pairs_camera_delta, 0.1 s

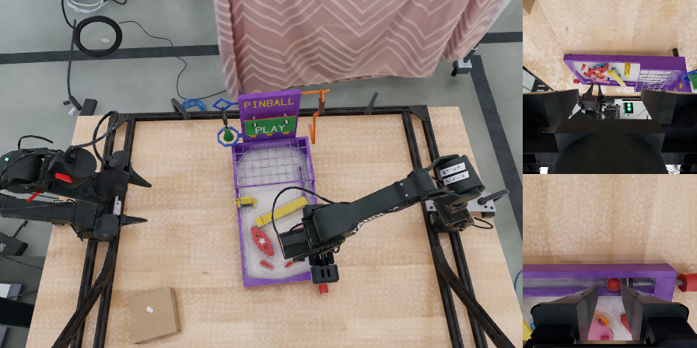R 142 190 963, 1 35 94, 10 93 -35, 26. L -262 64 838, 74 29 61, -1 -90 44, 79. Camera 997, -2 -43 -90

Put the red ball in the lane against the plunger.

R: position x=+0 y=+0 z=+0 grip=-1 | L: position x=+0 y=+0 z=+0 rotation rx=+0.0 ry=-0.1 rz=+0.0 grip=+1
